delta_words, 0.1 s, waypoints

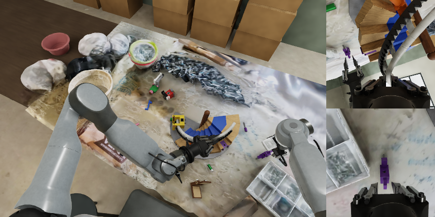R 512 895 313, 25 96 10, -36 0 93, 34. L 237 768 335, 83 23 51, -43 -33 84, 12. Camera 949, 0 85 53, 100 0 0

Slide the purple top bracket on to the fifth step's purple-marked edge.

R right 4 down 5 away 2 tipaway 0 close 1 L right 0 tipaway 0 close 12
